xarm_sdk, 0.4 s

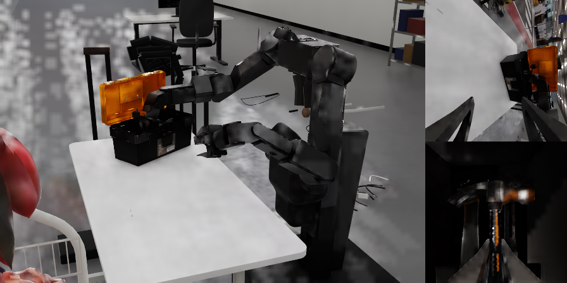R 547 -383 74, 33 19 -92, 50 -87 0, 13. L 485 170 223, 50 -75 -43, 0 -50 87, 59. Camera 980 1692 822, -32 -88 -34, -94 34 0
right.set_servo_cartesian([547.0, -382.9, 74.2, -179.7, -22.6, 29.9])
right.set_gripper_position(112)
left.set_servo_cartesian([484.6, 169.9, 222.7, 116.5, -14.6, 26.6])
left.set_gripper_position(499)

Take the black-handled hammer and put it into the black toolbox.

right.set_servo_cartesian([549.4, -375.1, 67.7, -179.6, -22.2, 30.6])
right.set_gripper_position(0)
left.set_servo_cartesian([484.5, 170.1, 223.0, 116.5, -14.7, 26.6])
left.set_gripper_position(513)
